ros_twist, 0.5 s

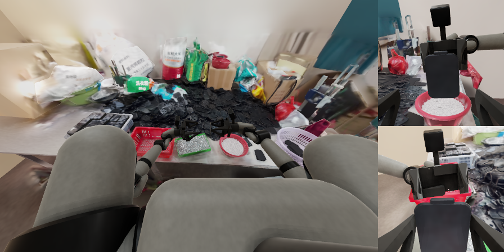R 484 -77 236, 9 99 -9, 99 -10 -9, 54. L 490 15 219, -1 -96 27, -100 1 0, 78. Base. Camera 64 58 677, 70 0 -72, 0 -100 0

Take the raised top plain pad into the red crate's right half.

right_twist: {linear: {x: 0.013, y: 0.059, z: 0.029}, angular: {x: 0.18, y: -0.18, z: 0.14}}
right_gripper: {position: 0.043}
left_twist: {linear: {x: -0.005, y: -0.022, z: 0.005}, angular: {x: -0.01, y: -0.01, z: -0.02}}
left_gripper: {position: 0.077}
cmd_vel: {linear: {x: 0.000, y: 0.000}, angular: {z: 0.004}}
